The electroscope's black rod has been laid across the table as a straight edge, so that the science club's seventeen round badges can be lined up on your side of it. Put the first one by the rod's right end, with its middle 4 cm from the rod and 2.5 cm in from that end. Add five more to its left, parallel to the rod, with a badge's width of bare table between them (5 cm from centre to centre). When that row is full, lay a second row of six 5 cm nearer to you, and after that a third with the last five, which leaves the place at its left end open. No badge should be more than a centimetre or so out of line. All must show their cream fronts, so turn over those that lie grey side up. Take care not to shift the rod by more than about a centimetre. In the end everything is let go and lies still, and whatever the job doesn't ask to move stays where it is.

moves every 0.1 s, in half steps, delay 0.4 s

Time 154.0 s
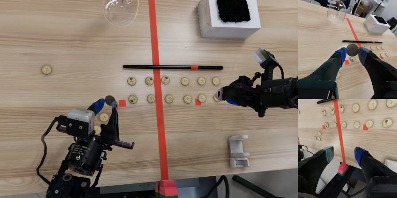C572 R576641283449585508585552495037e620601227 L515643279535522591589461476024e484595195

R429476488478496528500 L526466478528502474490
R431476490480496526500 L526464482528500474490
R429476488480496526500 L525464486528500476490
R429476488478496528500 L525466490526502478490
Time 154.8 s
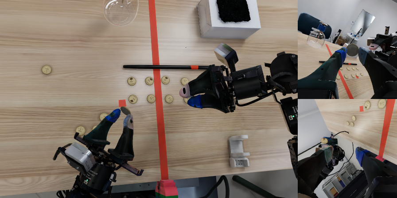C572 R550631278421559484561576480042e609603235 L522627271535472589573449455024e491600194

R462486493491498515500 L508494503
R461486491491498515500 L502494502504500498490
R476492494493498509500 L502496500
R482494497496498506500
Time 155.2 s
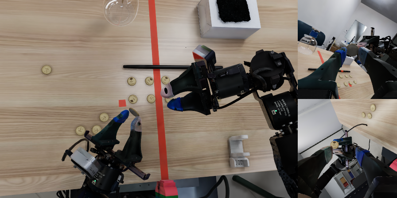C572 R539628276414545476551581472042e602604237 L525624270533460585568447449024e493602196

R480492498496500506500e478502498
R478490496495500508500e476502498
R482492497495500508500
R488496495496498506500
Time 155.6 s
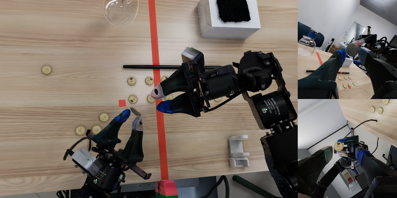C572 R533626275411537473545583467042e598604238 L525623270532458585567447448024e493602197

R486494495496498506500
R484494495496500506500
R486494497
R492496499
